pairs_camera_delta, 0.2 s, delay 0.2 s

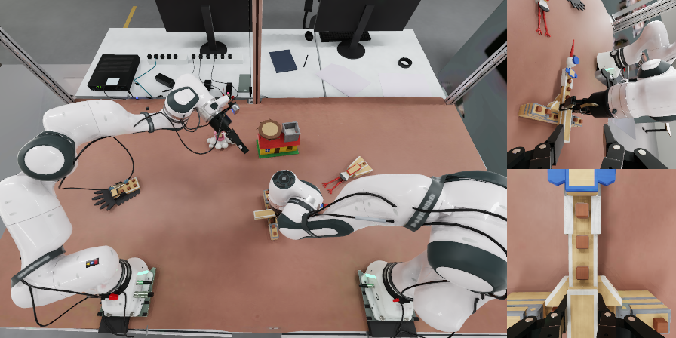R 106 195 987, 4 46 89, 14 88 -46, 32. L -34 -75 868, 66 74 14, 10 9 -99, 46. Camera 1046, -1 -44 -90

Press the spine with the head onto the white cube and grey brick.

R: position x=-2 y=-2 z=+11 rotation rx=+1.1 ry=+1.1 rz=-1.1 grip=-32 | L: position x=+0 y=+0 z=+0 rotation rx=+0.0 ry=+0.0 rz=+0.0 grip=+1
